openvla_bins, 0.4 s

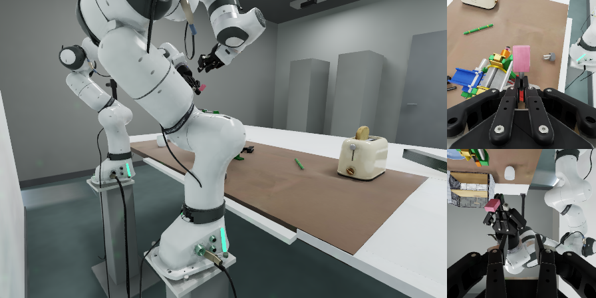R -89 -353 1016, -61 25 75, -73 17 -66, 40. L -131 -290 1164, 55 78 -30, -58 10 -81, 8. Camera 327, 0 -98 -22

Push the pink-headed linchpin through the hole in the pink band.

128 128 128 128 129 128 116 130 120 97 128 148 120 0
